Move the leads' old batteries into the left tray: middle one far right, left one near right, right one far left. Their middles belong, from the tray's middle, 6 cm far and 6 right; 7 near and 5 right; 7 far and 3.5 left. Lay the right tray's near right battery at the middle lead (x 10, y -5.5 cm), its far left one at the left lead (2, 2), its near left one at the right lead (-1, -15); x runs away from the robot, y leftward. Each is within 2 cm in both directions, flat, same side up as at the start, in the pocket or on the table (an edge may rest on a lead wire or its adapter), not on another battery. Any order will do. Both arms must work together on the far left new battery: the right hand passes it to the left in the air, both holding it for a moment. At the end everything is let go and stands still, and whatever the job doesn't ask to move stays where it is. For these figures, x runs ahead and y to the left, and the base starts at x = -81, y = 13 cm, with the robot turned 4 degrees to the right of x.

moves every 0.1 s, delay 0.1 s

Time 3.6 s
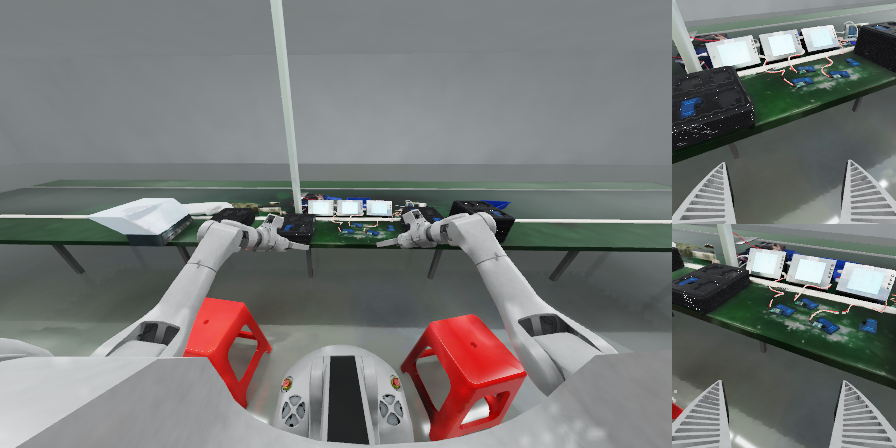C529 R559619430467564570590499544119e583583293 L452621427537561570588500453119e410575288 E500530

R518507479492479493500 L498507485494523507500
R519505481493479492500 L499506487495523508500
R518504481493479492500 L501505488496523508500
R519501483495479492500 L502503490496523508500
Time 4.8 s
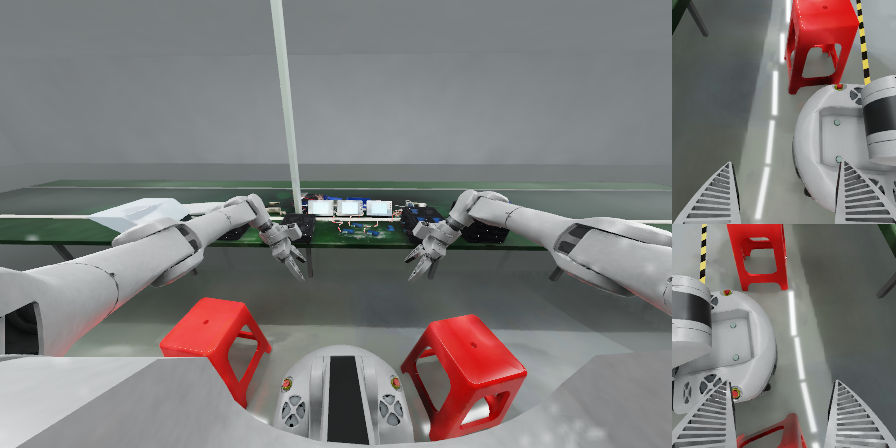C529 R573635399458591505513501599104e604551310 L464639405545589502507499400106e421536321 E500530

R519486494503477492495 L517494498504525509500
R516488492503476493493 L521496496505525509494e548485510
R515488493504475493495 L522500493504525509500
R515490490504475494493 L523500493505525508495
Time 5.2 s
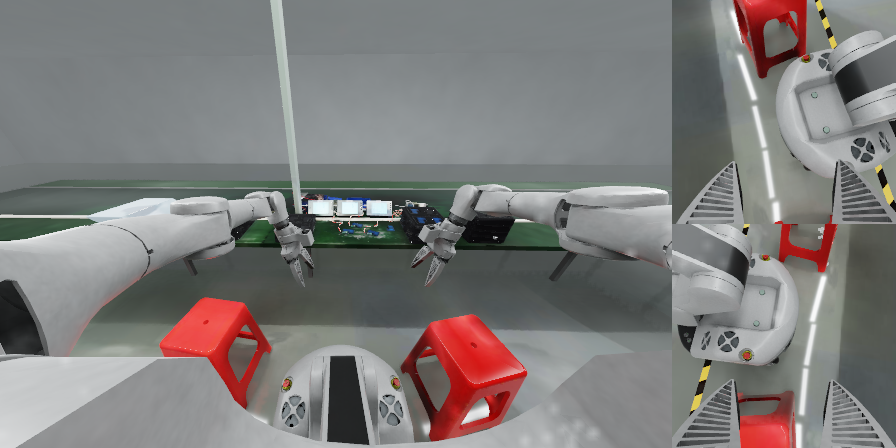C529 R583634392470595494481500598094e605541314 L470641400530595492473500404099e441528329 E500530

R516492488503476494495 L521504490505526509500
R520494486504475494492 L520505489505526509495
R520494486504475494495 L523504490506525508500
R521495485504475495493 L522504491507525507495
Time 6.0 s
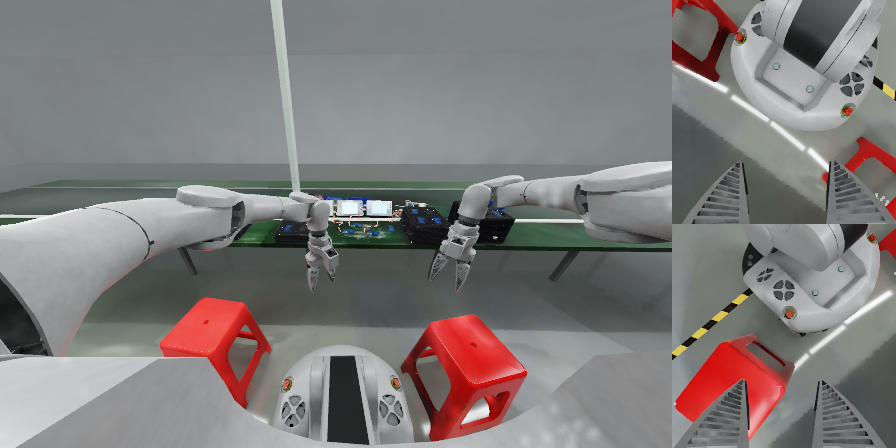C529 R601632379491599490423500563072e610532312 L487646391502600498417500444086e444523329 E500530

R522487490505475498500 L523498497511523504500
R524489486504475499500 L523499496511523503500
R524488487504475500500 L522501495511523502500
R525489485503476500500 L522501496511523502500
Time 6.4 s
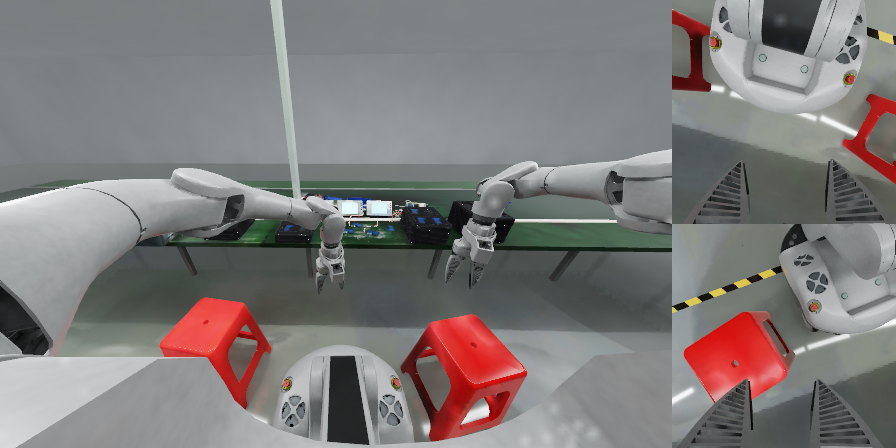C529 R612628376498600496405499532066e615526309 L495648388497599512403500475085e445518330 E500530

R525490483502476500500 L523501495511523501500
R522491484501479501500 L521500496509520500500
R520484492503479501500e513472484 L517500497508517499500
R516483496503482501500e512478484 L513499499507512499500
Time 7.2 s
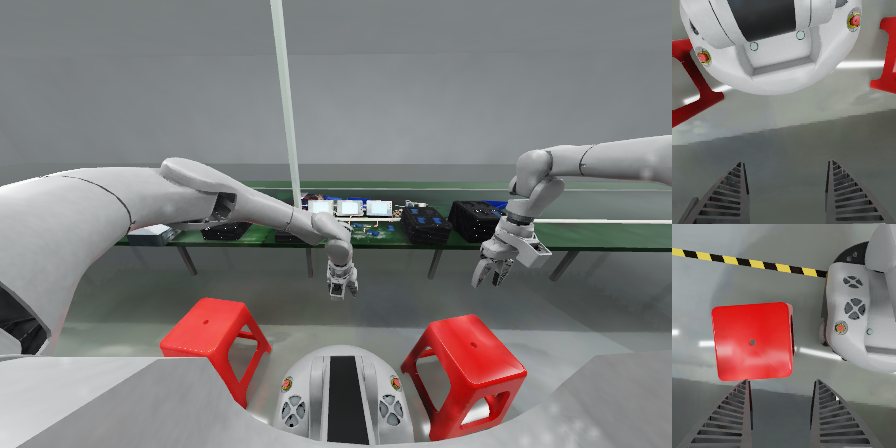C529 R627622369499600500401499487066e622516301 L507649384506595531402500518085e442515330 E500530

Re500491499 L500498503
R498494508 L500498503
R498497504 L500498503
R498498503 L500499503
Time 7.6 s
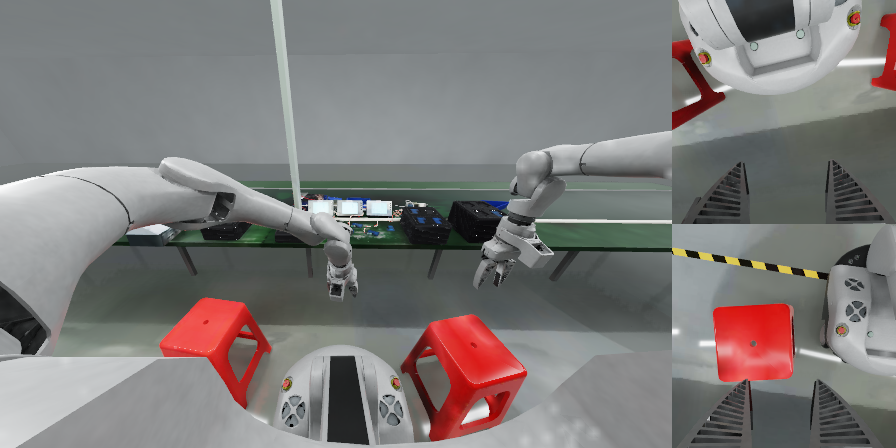C529 R627622369499600499401499486066e622515301 L507649384506595531402500520085e442514329 E500530

L500499503
hold
B505500500
B510500499
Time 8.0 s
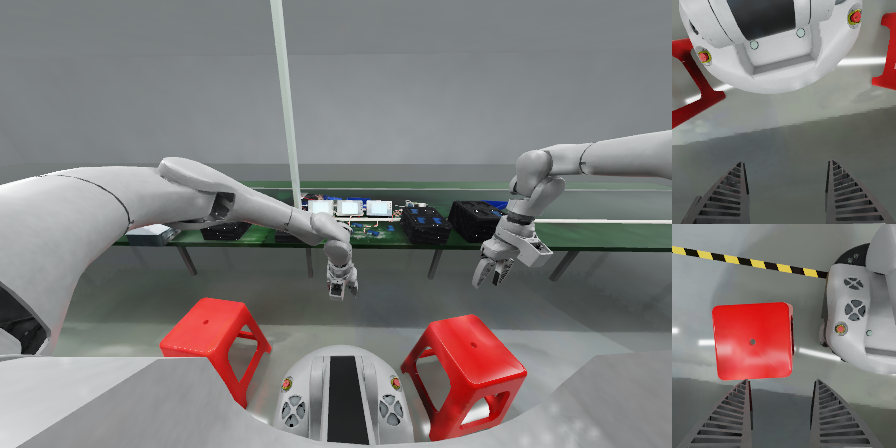C529 R627622369499600500401499486066e622514301 L507649384507595531402500519085e442514330 E500530

B515500498
B519499498
B521499497
B522499497
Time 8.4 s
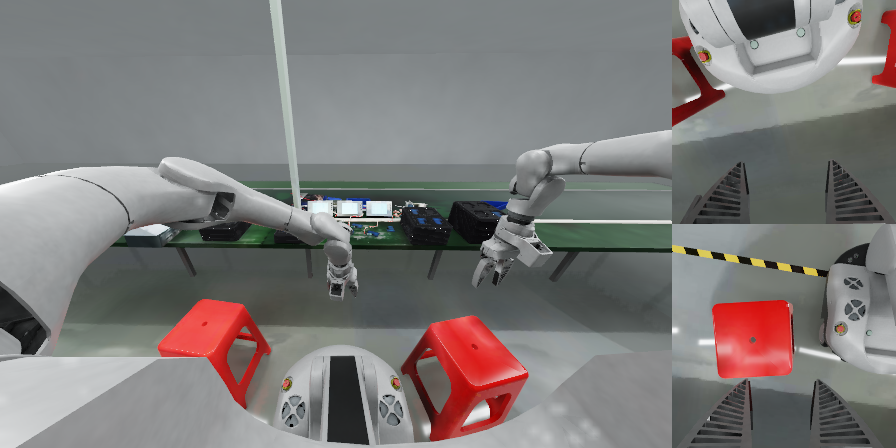C529 R628628366499600500401499487066e622521298 L508656383507595531402501521085e442521329 E500530

B522499497
B523499497
B523499497
B523499497
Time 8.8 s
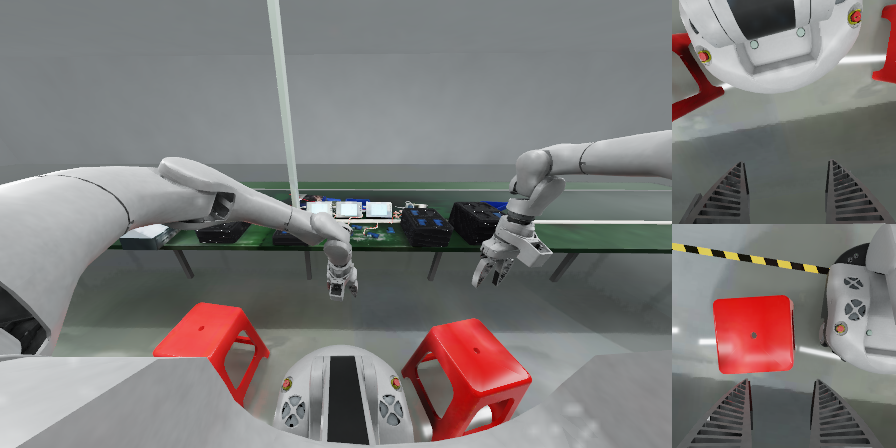C529 R628625367499600500401499486066e623518299 L509653382507595532402500519085e443518327 E500530

B522499497
B522498497
B522498497
B522498497
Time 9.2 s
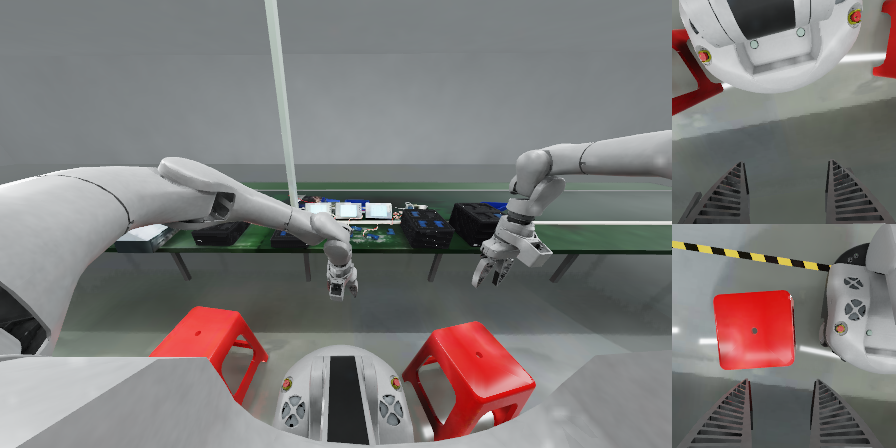C529 R626627362499600500401499488066e620519293 L507654379507595531402500521085e441519325 E500530

B522498497
B522498497
B522498497
B522498497
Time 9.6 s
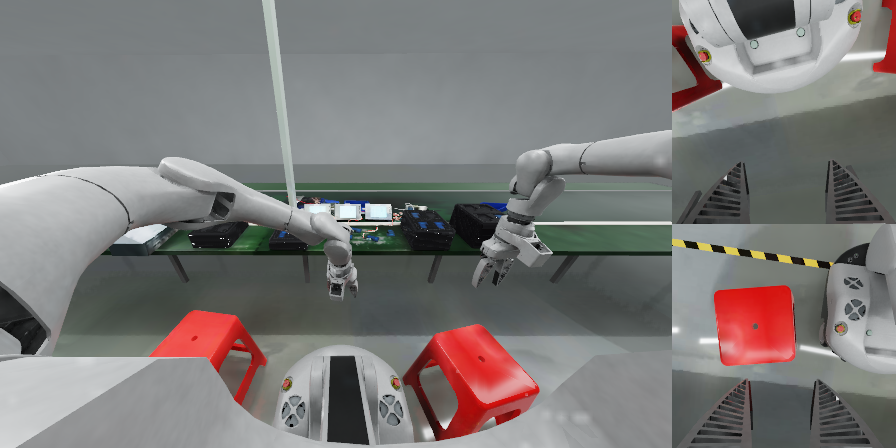C529 R627625363499600500401499487066e621518294 L508653380507595531402500521085e442518326 E500530

B522497497
B523497497
B523497497
B523497497
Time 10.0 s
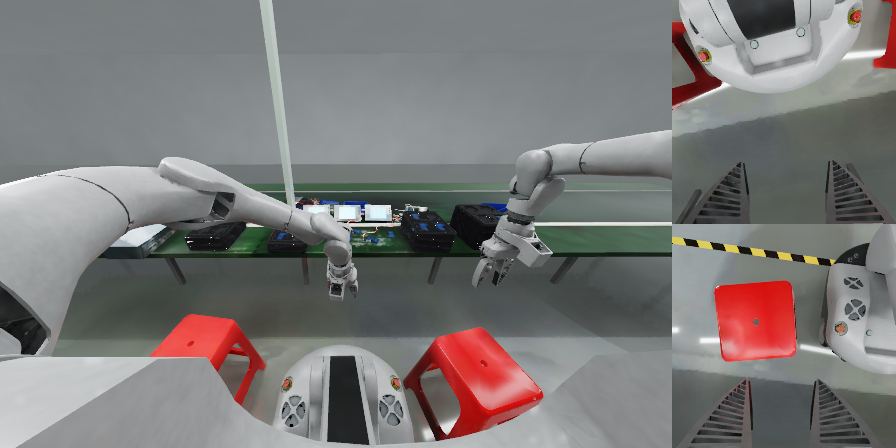C529 R629623363499600500401499487066e623516295 L509651380507595531402500520085e443516325 E500530

B523498498
B522498497
B522498497
B522497497
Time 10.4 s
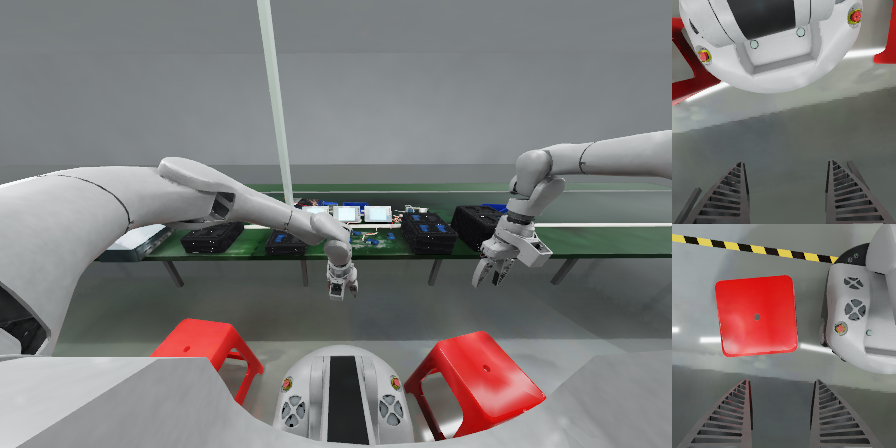C529 R628622366499600500401499487066e622515298 L508650382507595531402500520085e442515328 E500530

B522497497
B522497497
B522497497
B522498497
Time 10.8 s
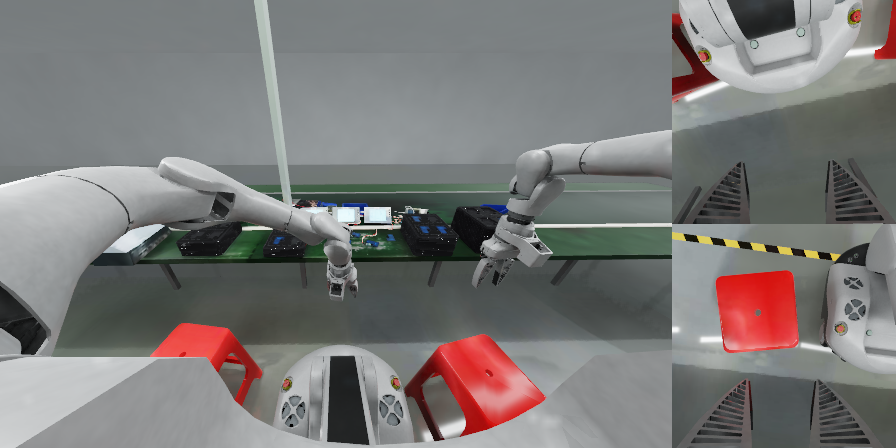C529 R627624369499600500401499487066e622517301 L508652385507595531402500520085e442517331 E500530

B522498497
B522498497
B522497497
B523497497
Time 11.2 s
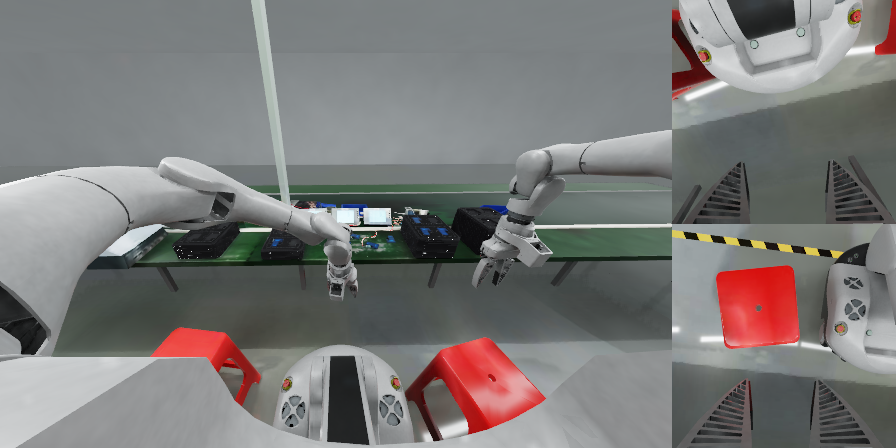C529 R630626367499600500401499487066e624519298 L510654383507595531402500520085e444519329 E500530

B523497497
B523497497
B523498497
B522498497
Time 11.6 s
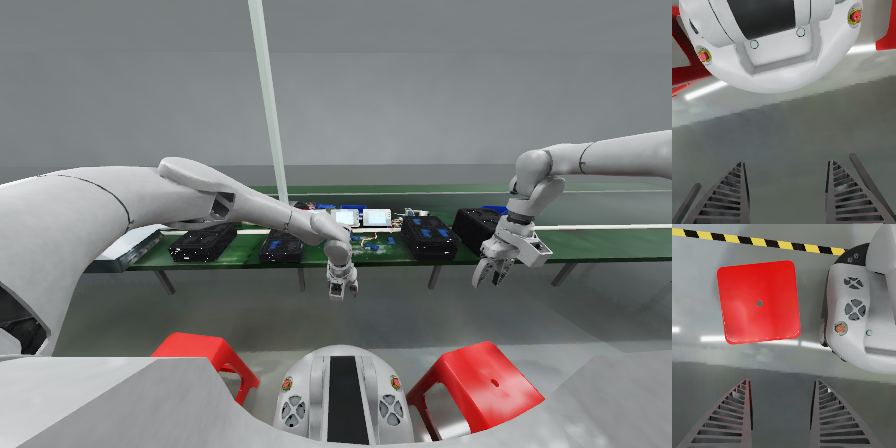C529 R628622364499600500401499487066e623515295 L509650379507595532402500520085e443515325 E500530

B522498497
B522498497
B522497497
B522497497
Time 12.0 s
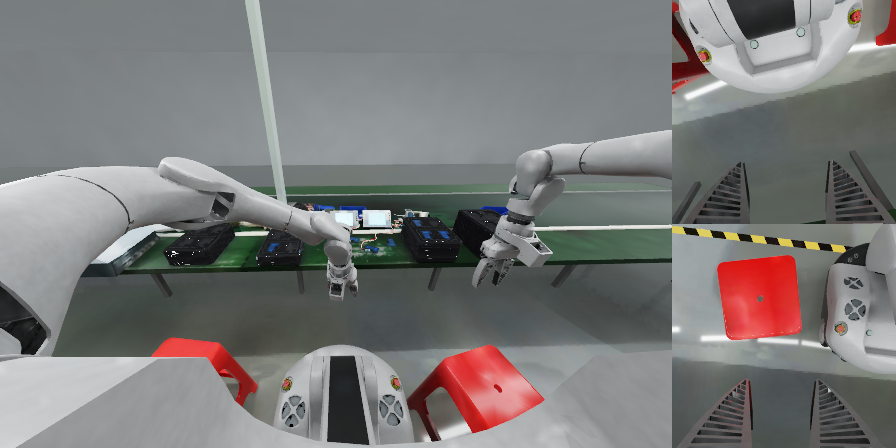C529 R627625366499600500401499487066e621518297 L508652383507595531402500520085e442518328 E500530

B522497497
B522497497
B522498497
B523498497
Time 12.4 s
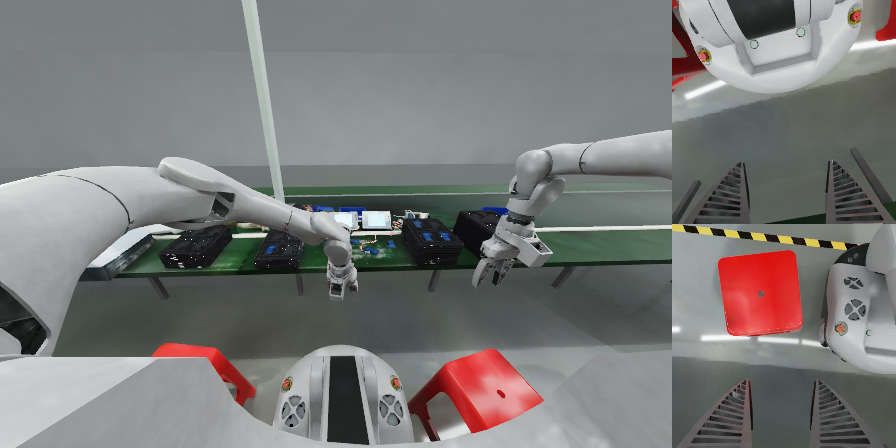C528 R627624368499600500401499488066e621517299 L508651385507595531402500521085e442517331 E500530

B523498497
B523498498
B523497498
B522497497
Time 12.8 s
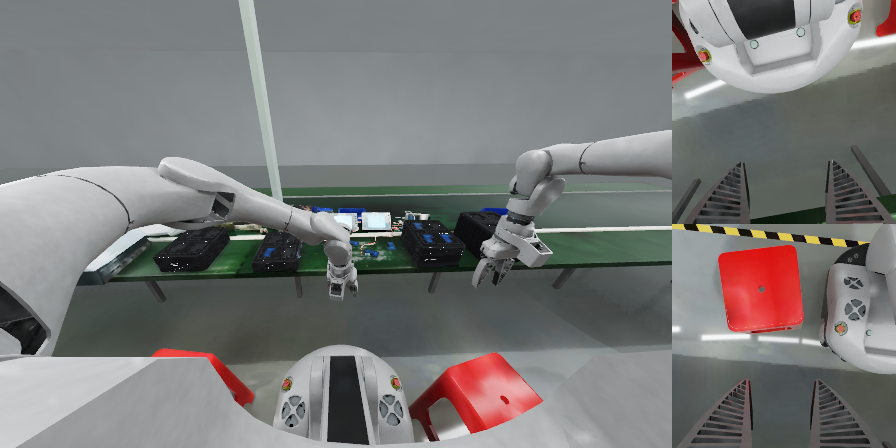C530 R628628366499600500401499486066e623521297 L508656381507595532402500519085e443521326 E500530

B522497497
B522497497
B522498497
B522498497
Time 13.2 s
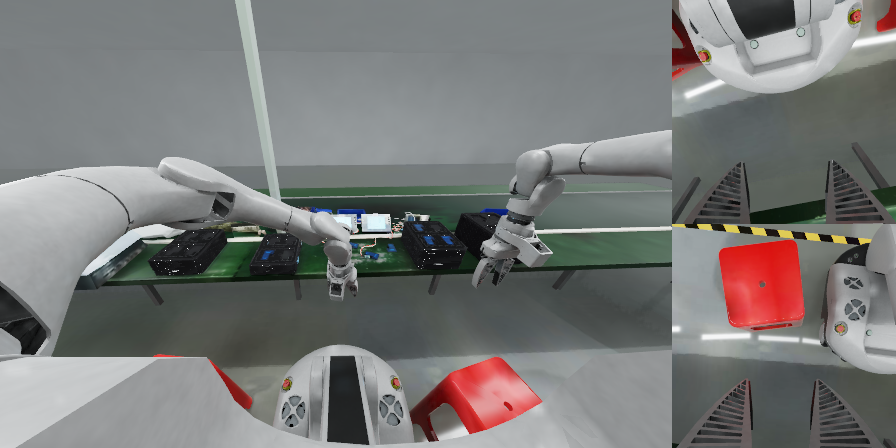C529 R626627371499600500401499485066e622520302 L507655385507595532402500519085e442520330 E500530

B523498497
B523498497
B523497497
B523497497
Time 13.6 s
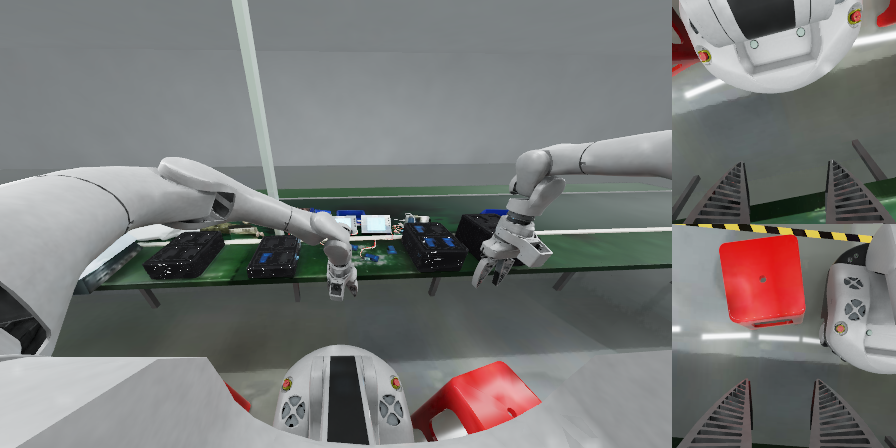C529 R626626371499600500401499487066e621519302 L507653387507595532402500520085e441519332 E500530

B522497497
B522497497
B522498497
B522498497
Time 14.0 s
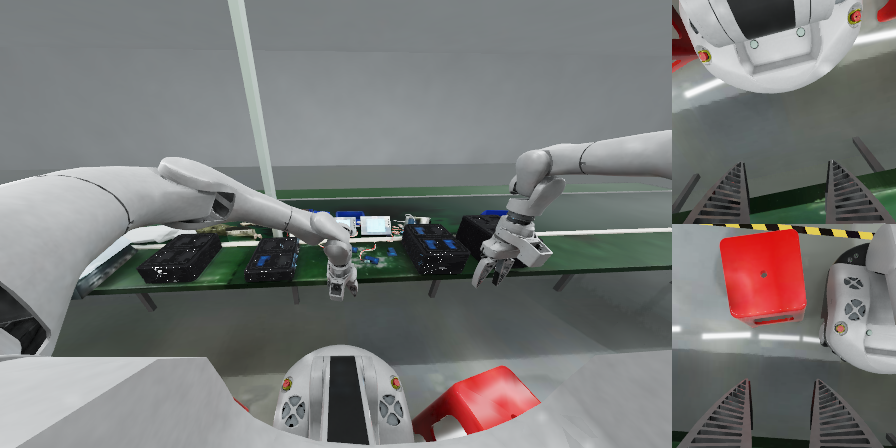C529 R628626366499600500401499487066e623519298 L509654382507595532402500520085e443519328 E500530

B522498497
B522498497
B523497497
B523497497
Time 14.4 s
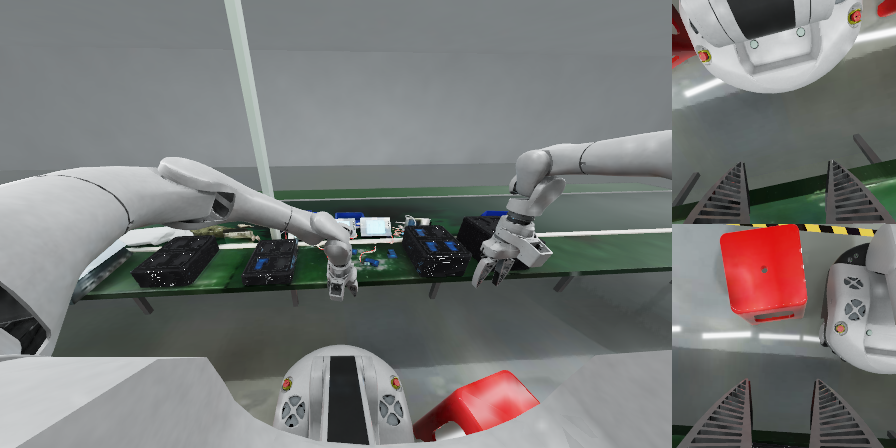C529 R625628369499600500401499487066e619520300 L505655385507595531402500521085e439520331 E500530

B523497497
B523497497
B522498497
B522498497
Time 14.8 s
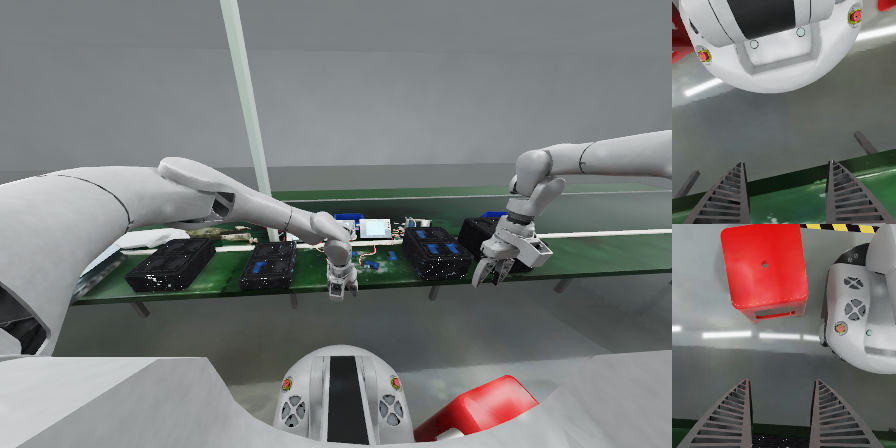C529 R629622364499600500401499486066e624515295 L510650379507595532402500519085e444515324 E500530

B522498497
B522498497
B522497497
B523497497
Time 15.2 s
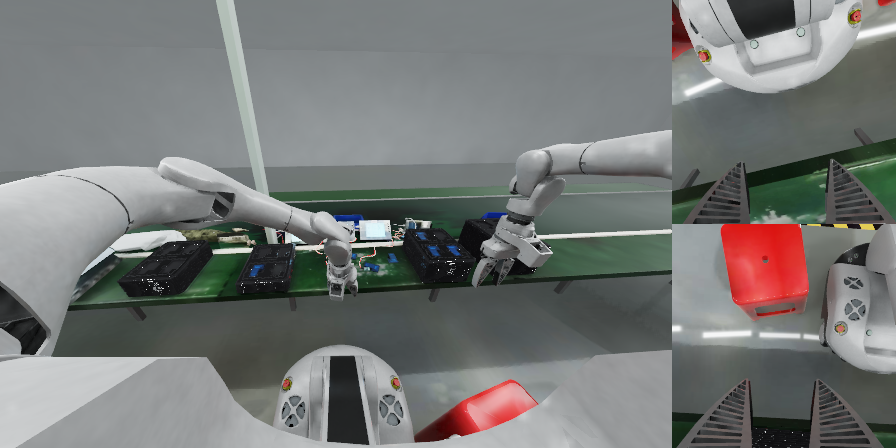C529 R629622360499600500401499488066e622515292 L510649378507595531402500521085e443515324 E500530

B523497497
B523498497
B523498497
B522498497
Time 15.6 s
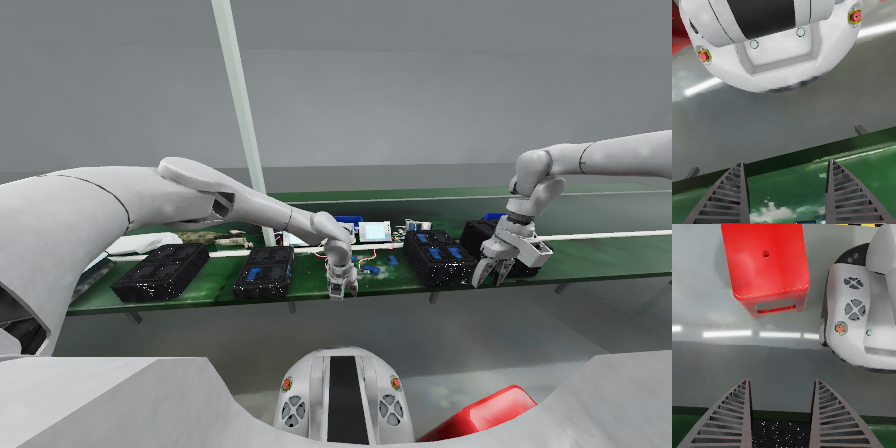C529 R633629365499600500401499485066e628522296 L513657380507595532402500519085e448522324 E500530

B522498497
B522497497
B522497497
B522497497
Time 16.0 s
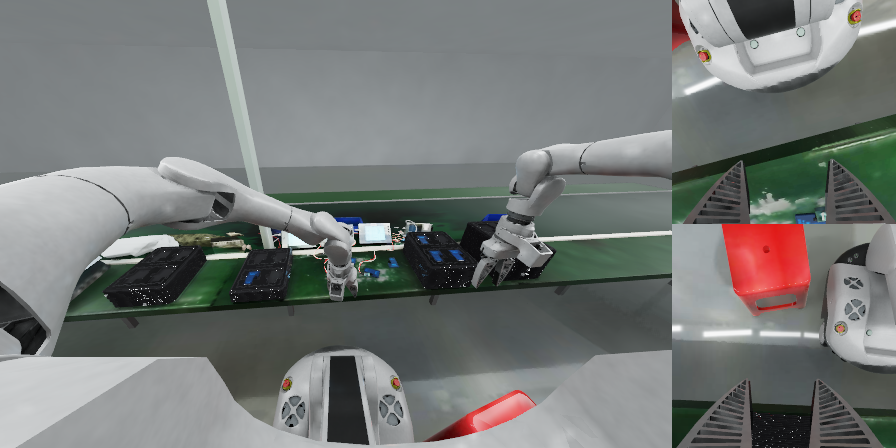C529 R629624369499600500401499486066e624517300 L510652384507595532402500520085e444517330 E500530

B523498497
B523498497
B523498497
B523498497
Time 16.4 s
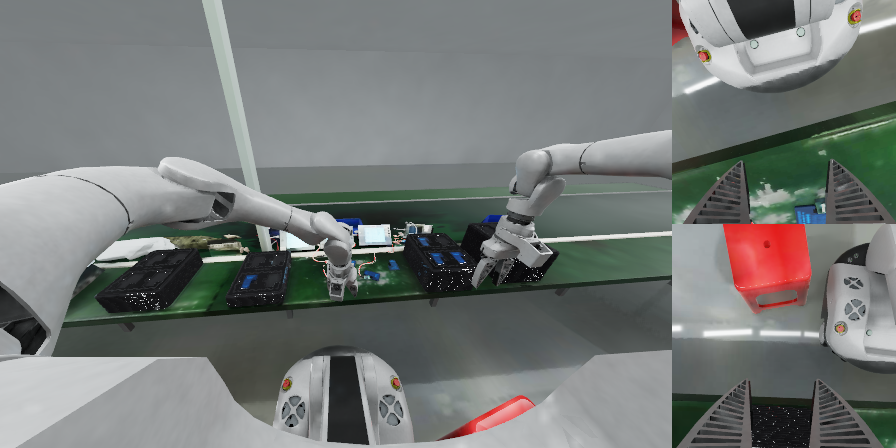C529 R628626366499600500401499487066e622519297 L508654382507595531402500520085e442519328 E500530

B522498498
B522497497
B522497497
B522497497
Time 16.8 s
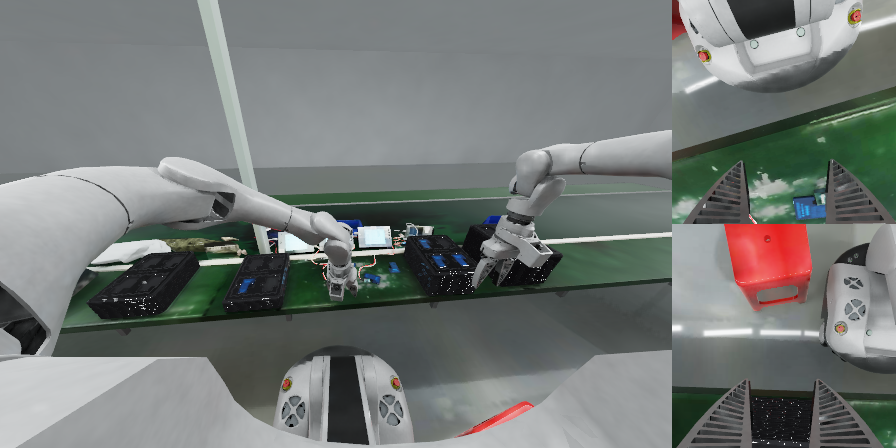C529 R627627366499600500401499487066e621520298 L507655383507595532402500520085e441520328 E500530

B523498497
B523498497
B523498497
B523498497
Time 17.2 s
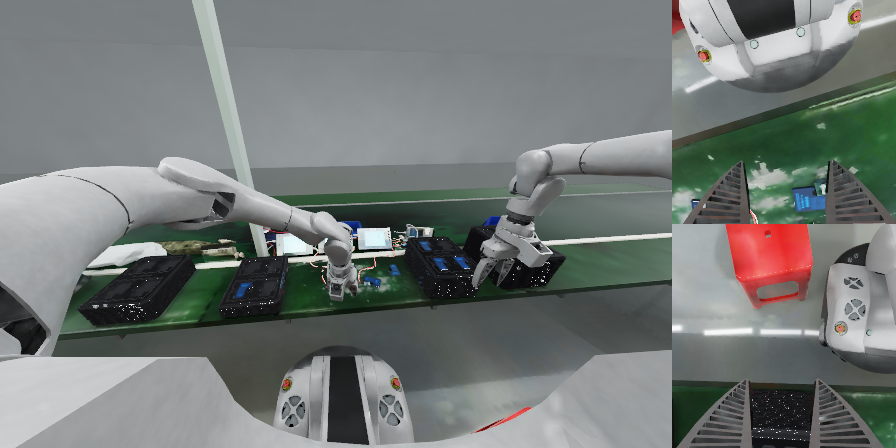C529 R630621369499600500401499486066e625514300 L510649384507595532402500519085e445514329 E500530

B522498497
B522497497
B522497497
B522497497
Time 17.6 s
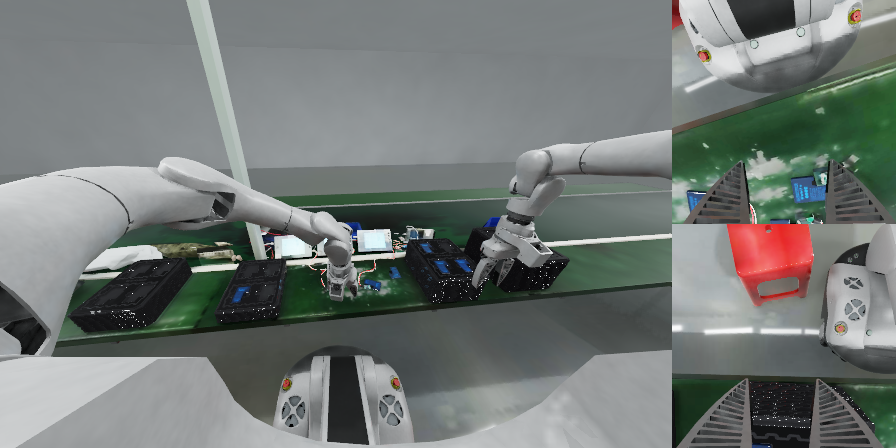C528 R632623364499600500401499487066e626516296 L512651380507595532402500520085e446516325 E500530

B523498497
B523498498
B523498498
B523498497
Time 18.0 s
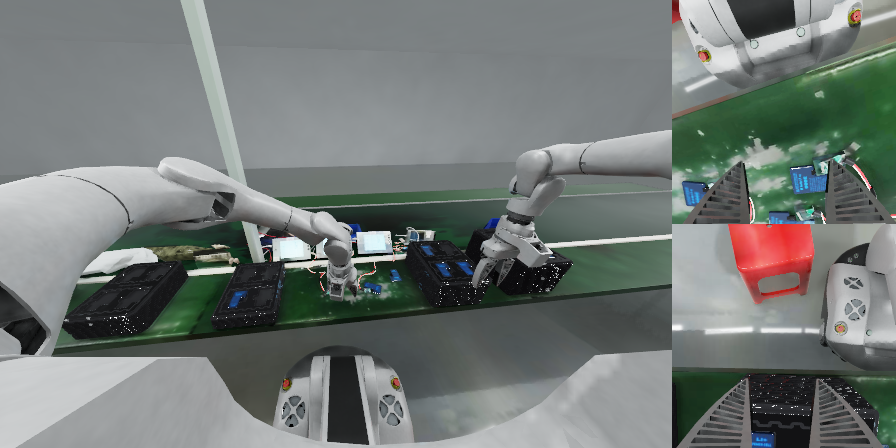C529 R627623366499600500401499487066e621516297 L508650382507595532402500520085e442516328 E500530

B522498497
B522497497
B522497497
B522497497
